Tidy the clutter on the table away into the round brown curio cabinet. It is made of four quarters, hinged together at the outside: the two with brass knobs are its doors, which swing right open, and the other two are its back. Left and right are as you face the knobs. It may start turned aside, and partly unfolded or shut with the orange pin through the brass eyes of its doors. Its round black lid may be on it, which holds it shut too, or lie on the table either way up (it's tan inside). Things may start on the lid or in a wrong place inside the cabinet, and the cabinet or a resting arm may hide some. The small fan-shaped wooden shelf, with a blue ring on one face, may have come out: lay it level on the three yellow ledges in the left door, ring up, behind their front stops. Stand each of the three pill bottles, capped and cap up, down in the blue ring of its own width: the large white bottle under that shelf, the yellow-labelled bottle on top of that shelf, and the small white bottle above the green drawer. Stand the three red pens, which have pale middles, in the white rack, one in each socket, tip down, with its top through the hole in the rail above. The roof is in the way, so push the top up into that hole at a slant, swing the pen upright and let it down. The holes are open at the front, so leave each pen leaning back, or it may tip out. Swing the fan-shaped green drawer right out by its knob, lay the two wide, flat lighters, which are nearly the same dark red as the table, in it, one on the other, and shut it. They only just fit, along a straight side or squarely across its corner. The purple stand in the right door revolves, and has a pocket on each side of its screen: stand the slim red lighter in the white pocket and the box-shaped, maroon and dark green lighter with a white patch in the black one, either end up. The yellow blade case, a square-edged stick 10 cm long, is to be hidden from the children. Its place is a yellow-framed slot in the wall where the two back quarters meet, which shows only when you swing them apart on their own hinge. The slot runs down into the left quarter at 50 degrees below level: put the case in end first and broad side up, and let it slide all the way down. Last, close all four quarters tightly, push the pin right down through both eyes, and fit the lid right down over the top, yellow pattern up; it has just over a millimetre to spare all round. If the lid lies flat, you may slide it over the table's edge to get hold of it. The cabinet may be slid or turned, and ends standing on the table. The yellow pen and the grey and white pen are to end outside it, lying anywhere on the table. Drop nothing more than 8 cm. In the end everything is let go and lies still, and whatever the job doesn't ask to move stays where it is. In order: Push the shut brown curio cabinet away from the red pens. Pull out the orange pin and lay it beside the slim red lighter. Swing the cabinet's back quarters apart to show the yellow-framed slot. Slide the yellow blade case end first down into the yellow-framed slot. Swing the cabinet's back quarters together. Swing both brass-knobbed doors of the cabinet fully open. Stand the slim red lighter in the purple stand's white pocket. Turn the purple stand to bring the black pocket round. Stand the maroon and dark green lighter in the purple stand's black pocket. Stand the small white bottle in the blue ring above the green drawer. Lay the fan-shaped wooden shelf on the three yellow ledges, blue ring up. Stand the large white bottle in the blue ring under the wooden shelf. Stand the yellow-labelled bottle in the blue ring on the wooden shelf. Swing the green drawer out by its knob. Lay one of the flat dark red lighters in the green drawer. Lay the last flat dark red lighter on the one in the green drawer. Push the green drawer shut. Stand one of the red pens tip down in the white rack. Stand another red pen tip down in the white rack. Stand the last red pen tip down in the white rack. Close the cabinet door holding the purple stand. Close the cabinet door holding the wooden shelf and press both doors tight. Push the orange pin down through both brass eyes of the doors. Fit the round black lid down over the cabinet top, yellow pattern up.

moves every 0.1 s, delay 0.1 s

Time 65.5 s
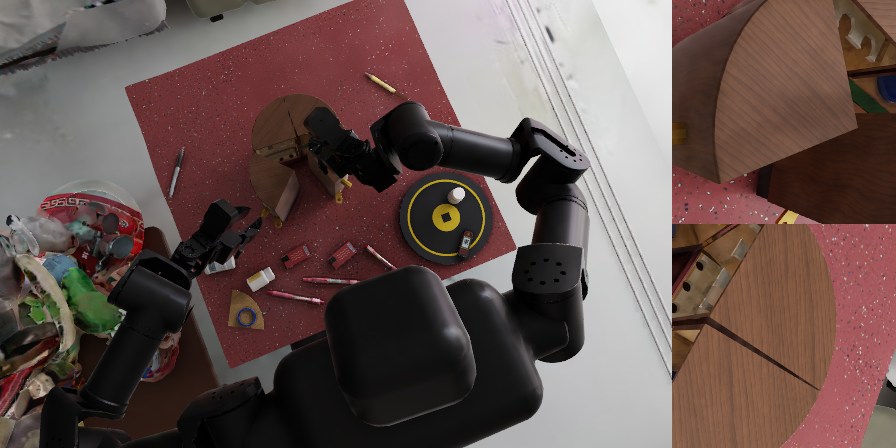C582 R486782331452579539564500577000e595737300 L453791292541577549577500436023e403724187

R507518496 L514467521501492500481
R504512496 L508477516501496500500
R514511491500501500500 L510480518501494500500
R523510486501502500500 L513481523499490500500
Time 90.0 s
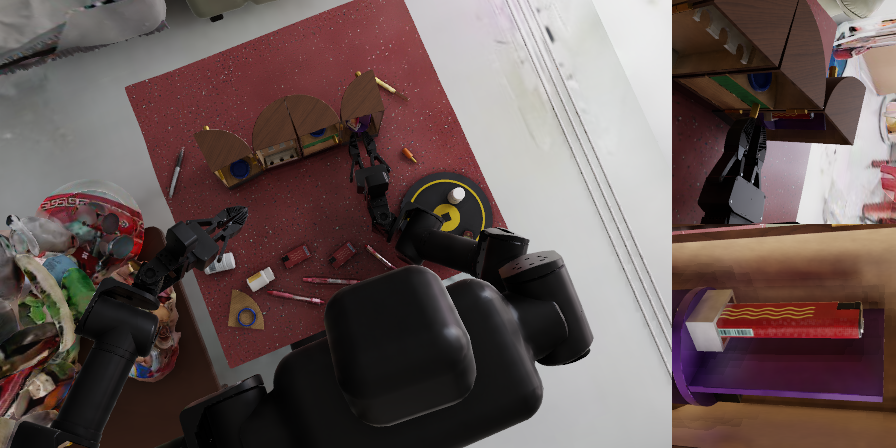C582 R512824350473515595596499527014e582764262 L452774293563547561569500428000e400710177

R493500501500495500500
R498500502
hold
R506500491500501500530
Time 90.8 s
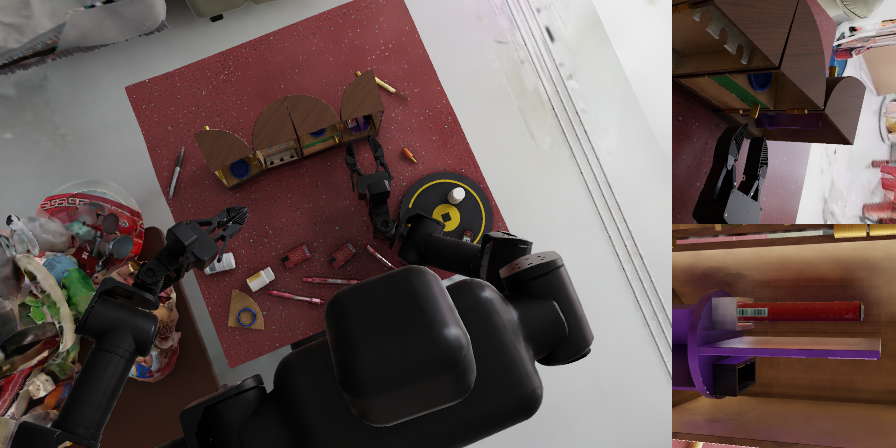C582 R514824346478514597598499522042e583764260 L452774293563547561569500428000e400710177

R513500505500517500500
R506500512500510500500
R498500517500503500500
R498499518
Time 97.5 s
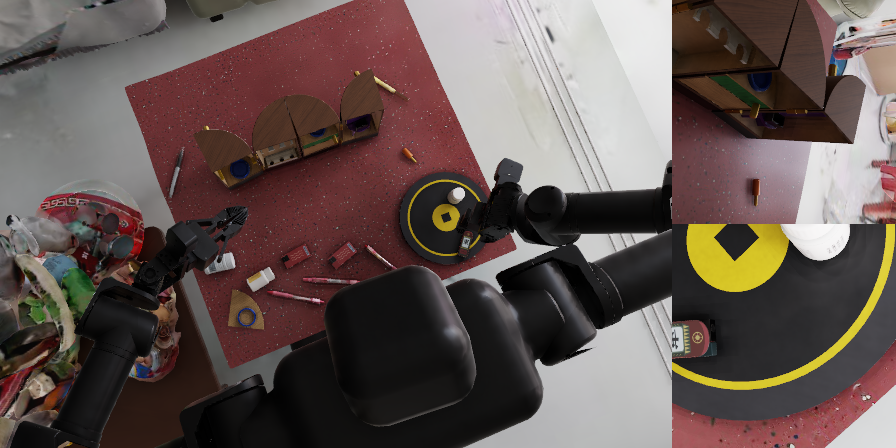C582 R582819286496599489593500464044e643698277 L452774293563547561569500428000e400710177

R504500499
R501500503
R499500502
R499500502
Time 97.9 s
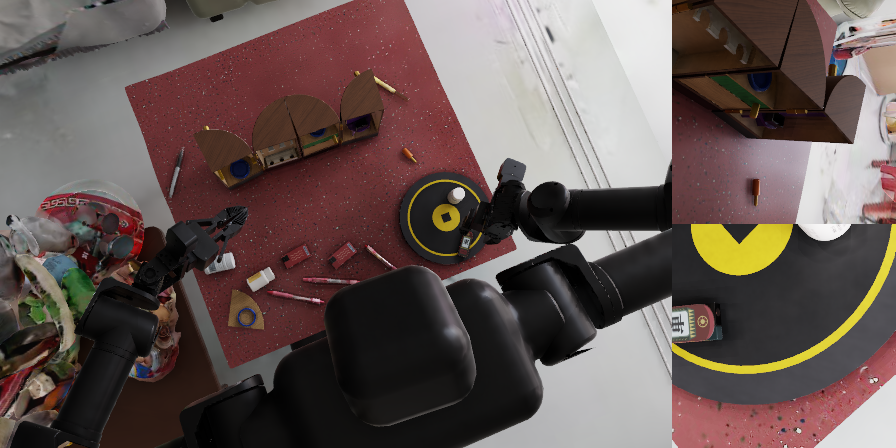C582 R583819285496599486593499464044e643697277 L452774293563547561569500428000e400710177

R499500502
R499500502
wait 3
R497500501501493501493
R495500502502485501493
R495500504502481500494
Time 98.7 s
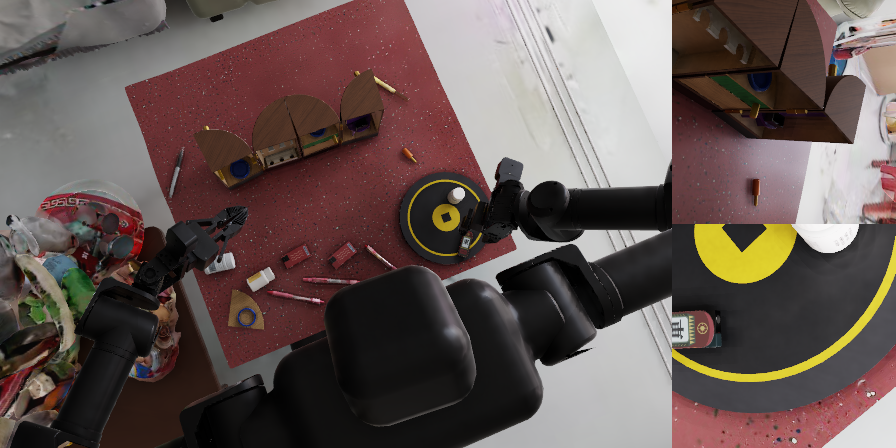C582 R582819285496599487596500471041e643698277 L452774293563547561569500428000e400710177

R495500504501481500500
R495501505502482501500
R495501505502482501500
R496500504502482501500
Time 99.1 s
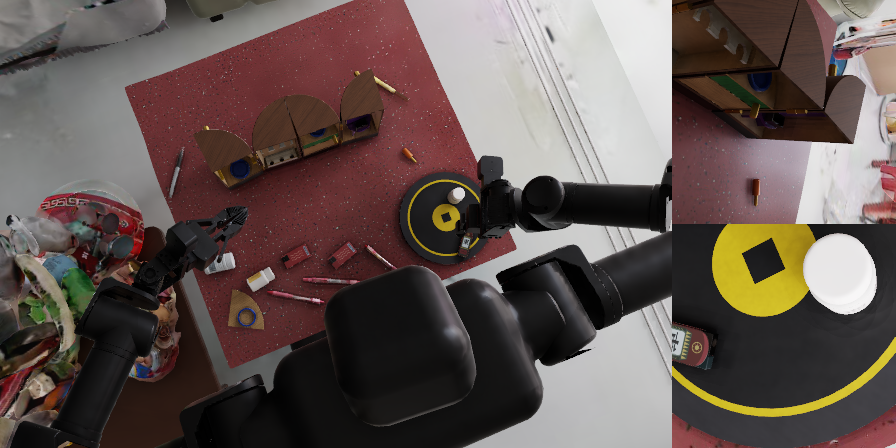C582 R580819286498599488600501498037e643703276 L452774293563547561569500428000e400710177

R495500506502482501500
R495500505502481501500
R494500505502481501500
R495500505502482500500
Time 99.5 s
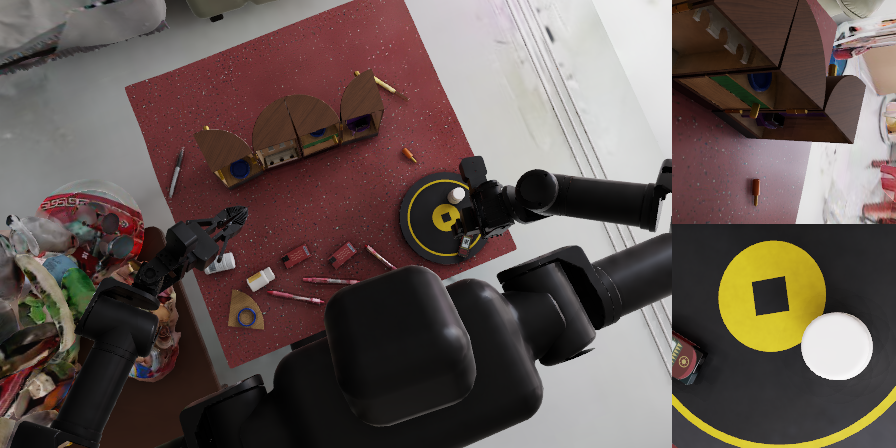C582 R578819287500599490597503525037e641708276 L452774293563547561569500428000e400710177

R495500506502482500500
R494500505502482501500
R495501505502482501500
R494501503501481501500
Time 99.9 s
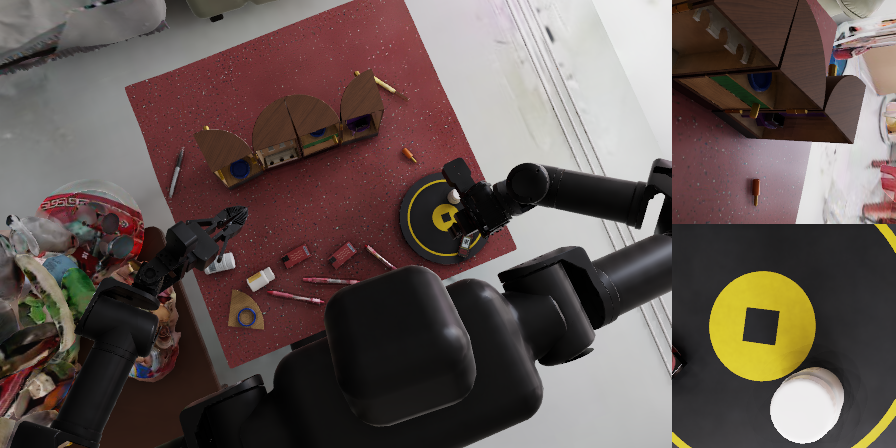C582 R576819289501600492587503550037e639713277 L452774293563547561569500428000e400710177

R494501503501481501500
R494500504502482501500
R495500503502482501500
R494500502501481501500
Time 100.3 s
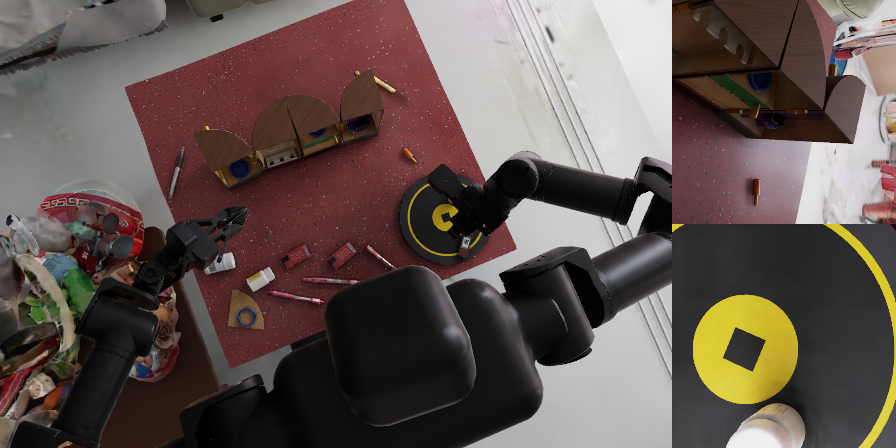C582 R574819290502600495570503571037e637719278 L452774293563547561569500428000e400710177

R493500502501481501500
R493500503502481501500
R493500502502481501500
R493500502501481501500
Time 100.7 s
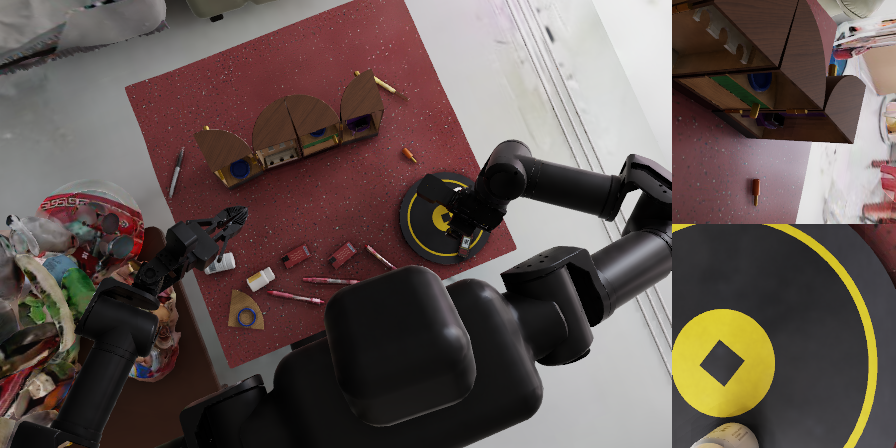C582 R571820291502600497548502588037e633722280 L452774293563547561569500428000e400710177

R493500502501481501500
R493499502502481501500
R493499500502481501500e496491512
R496499499501489501500e498491510
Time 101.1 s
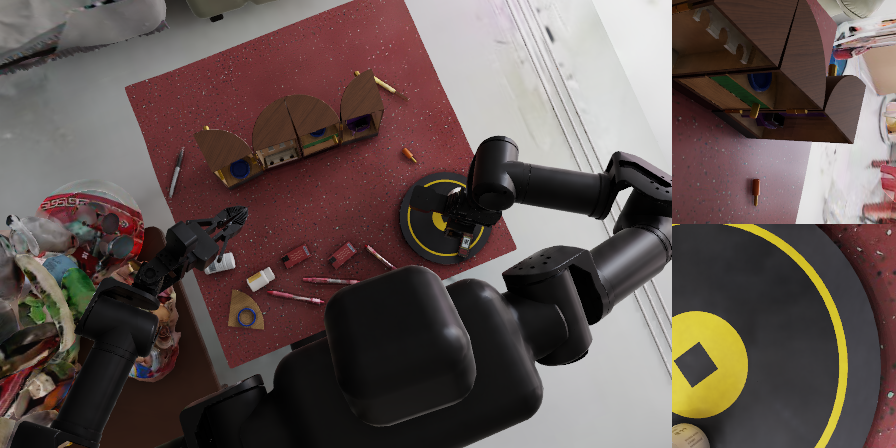C582 R569820293501600499523500597037e631724282 L452774293563547561569500428000e400710177

R500500499500496500500
hold
hold
hold
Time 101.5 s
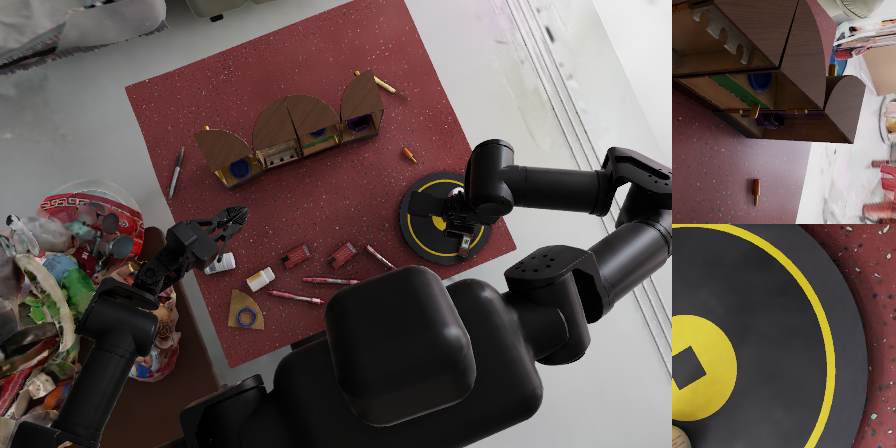C582 R568820293500600500517500599037e631722284 L452774293563547561569500428000e400710177

hold
R498500487500497500500
R495500478500494500500
R495500472499494500500
R497500483499496500500
R498501486499497500500e498497505
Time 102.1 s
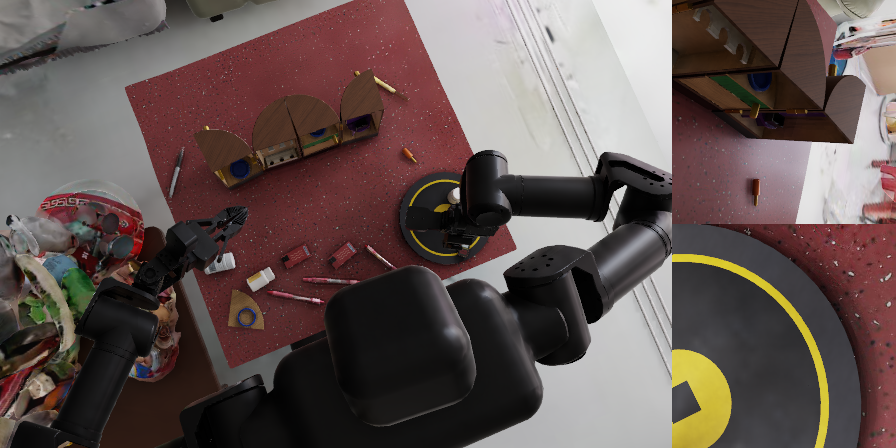C582 R567819286500600500510500599037e630724284 L452774293563547561569500428000e400710177

R498501488500497500500e497496507
R499500488
R499499490500498500500
R498500491500497500500
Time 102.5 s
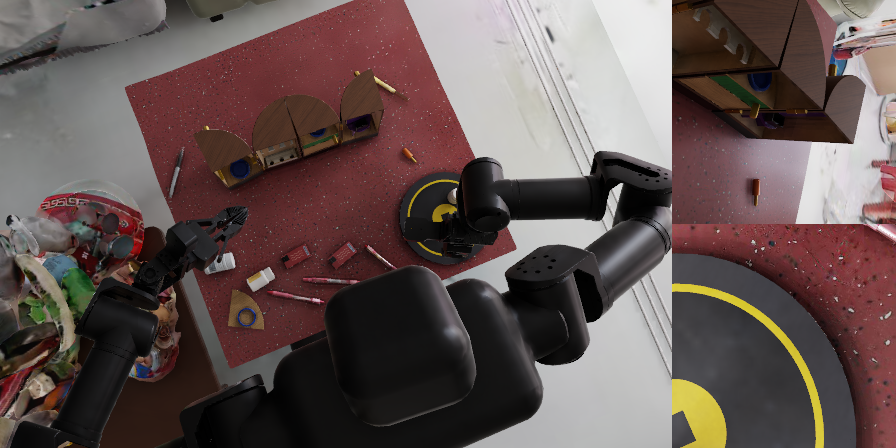C582 R566820282500600500507500600037e629723285 L452774293563547561569500428000e400710177

R499500491
R499501491500498500500e497496506
R499501490e497495508
R500500495
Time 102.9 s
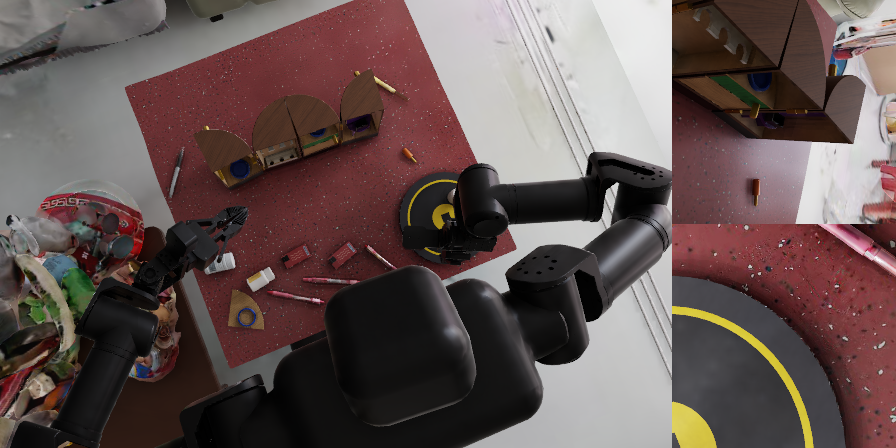C582 R565820278500600500504500600037e628724286 L452774293563547561569500428000e400710177

R500500498
hold
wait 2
R500500507500492500500
R500500514499484500500
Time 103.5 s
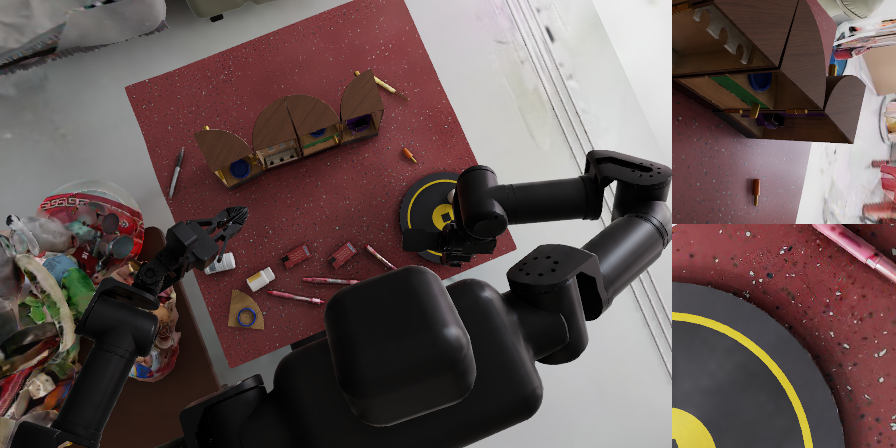C582 R565820278501600500501500600037e628723287 L452774293563547561569500428000e400710177

R499498518500481500500
R501498517500481500500
R501498515500481500500
R503499515500481499500
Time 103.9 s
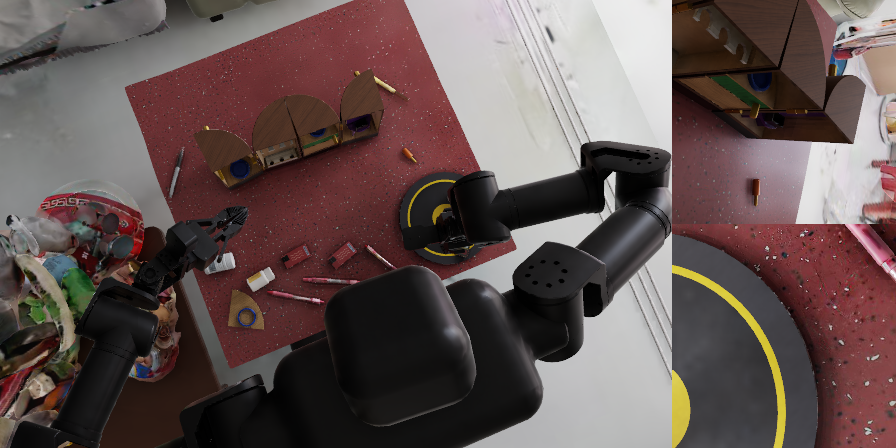C582 R564820285500600500475500597037e627717292 L452774293563547561569500428000e400710177

R503500516500481499500
R503500517500481500500
R504500518500481500500
R505500518500482499500
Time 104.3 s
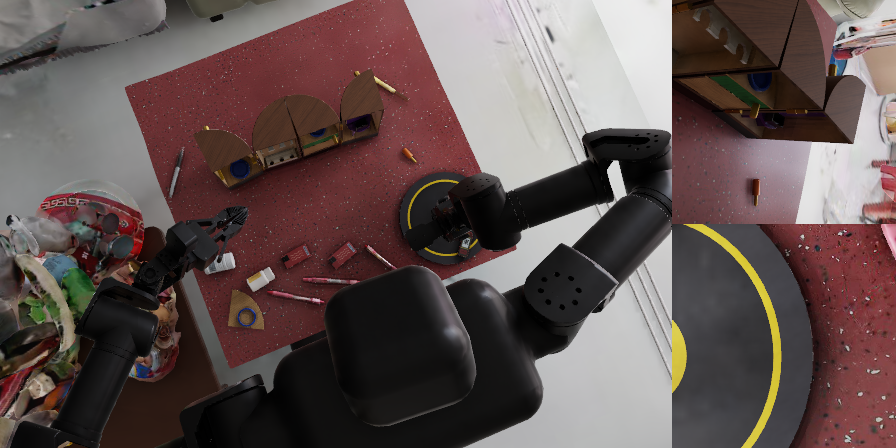C582 R563820292499600500449500586037e626709296 L452774293563547561569500428000e400710177

R504500518501484499500
R503500516501486499500
R503501512500489499500
R502501507500494500500
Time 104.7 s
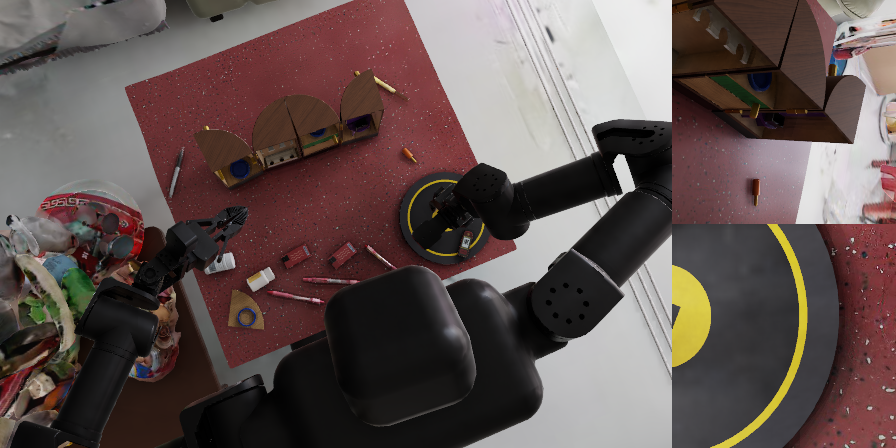C582 R564820298500600500431500572037e626704298 L452774293563547561569500428000e400710177

R502500506500495500500
R502500507500494500500
R501500509501493500500
R501500509501493499500
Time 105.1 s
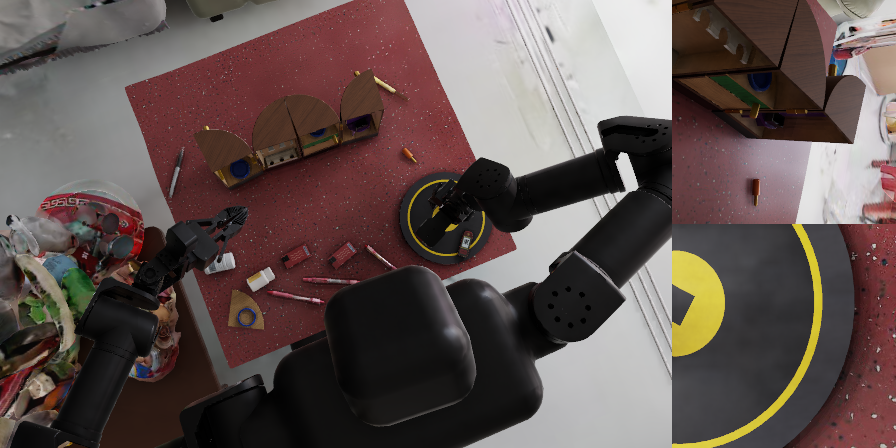C582 R564820300500600500424500566037e627702298 L452774293563547561569500428000e400710177

R501500508500493499500
R501500505500496500500
R501500502
hold
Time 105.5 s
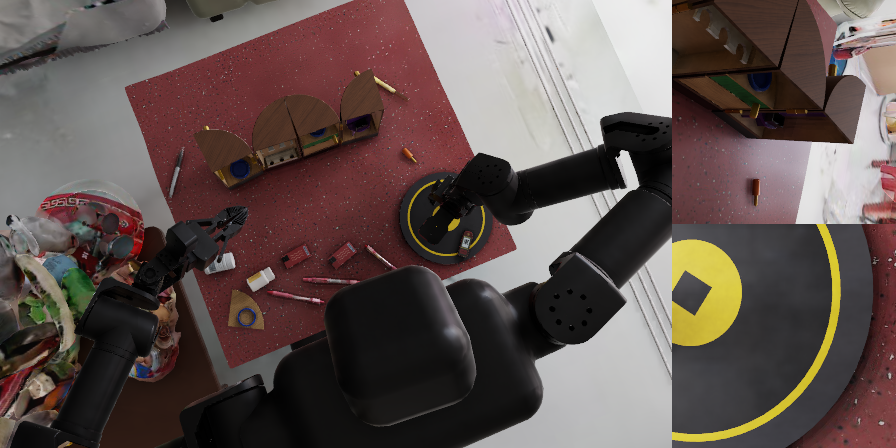C582 R564820303500600500420500560037e627701298 L452774293563547561569500428000e400710177

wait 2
R509500488500495500500
R518500476500489500500
R519501473499491500500
R518500474499491500500
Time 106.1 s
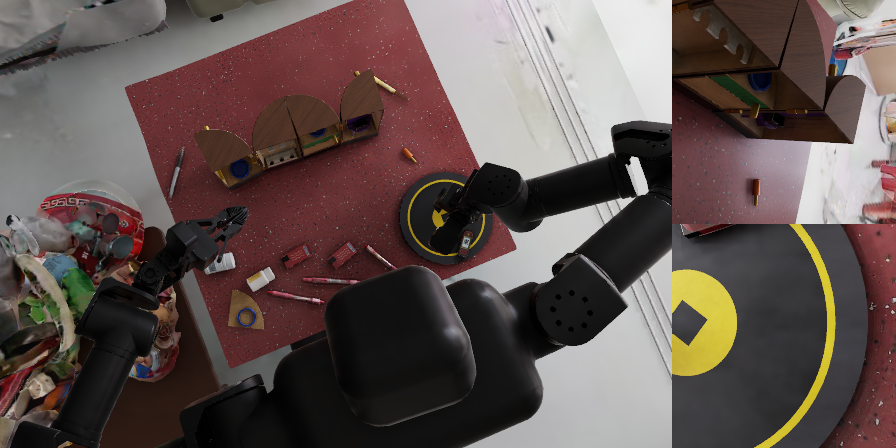C582 R568820298500600501415500552037e631700294 L452774293563547561569500428000e400710177

R517499475499490500500
R517500474499492500500
R510500486499496500500
R508500487499496499500
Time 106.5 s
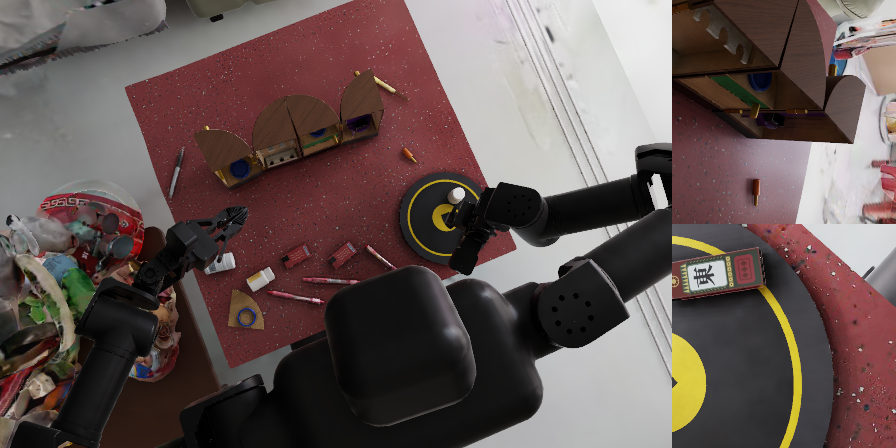C582 R575820289500600500409500541037e637699286 L452774293563547561569500428000e400710177

R508500490500495500500
R508501486499496500500
R507500490500497500500
R505500491500497500500
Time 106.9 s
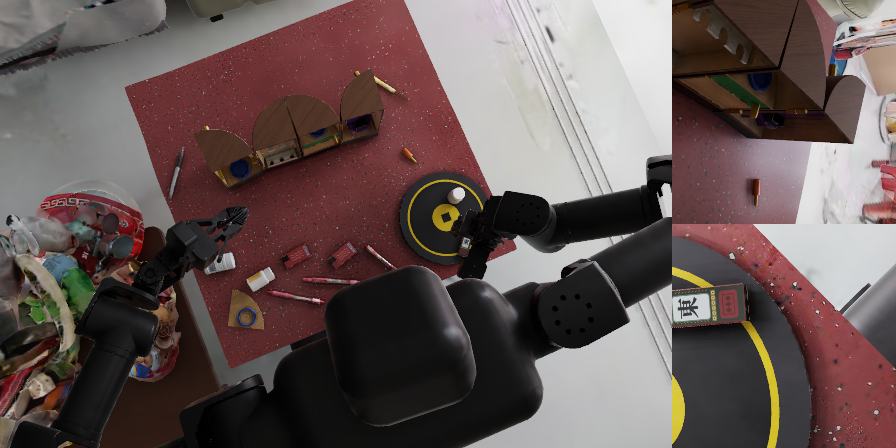C582 R578820285500600500407500536037e640699281 L452774293563547561569500428000e400710177

R506500491499497500500
R505500492
R506500493500498499500
R505500493500497499500
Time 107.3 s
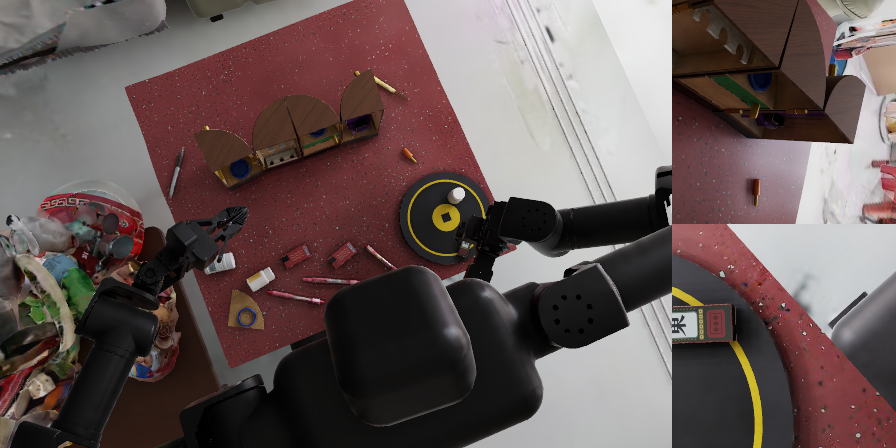C582 R580819282500600500405500532037e643699277 L452774293563547561569500428000e400710177

R503500493
R502500497
R501500498
hold
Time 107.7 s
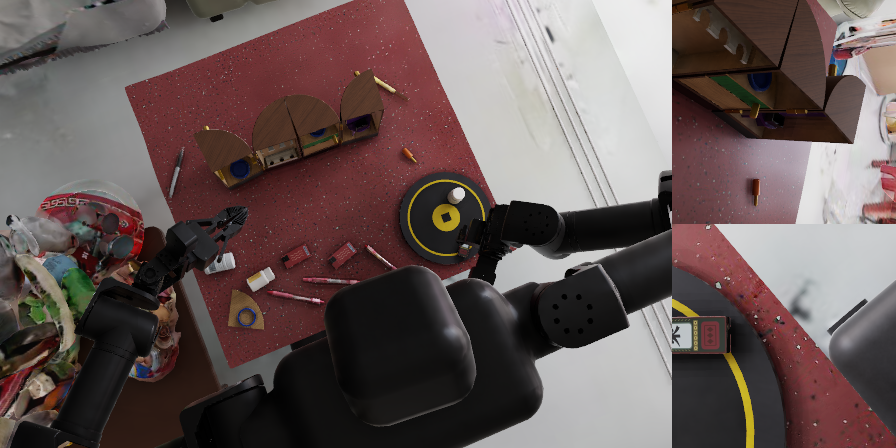C582 R581819281500600500405500530037e643699277 L452774293563547561569500428000e400710177

hold
R499515499
R498530498
R501534496
R503531494
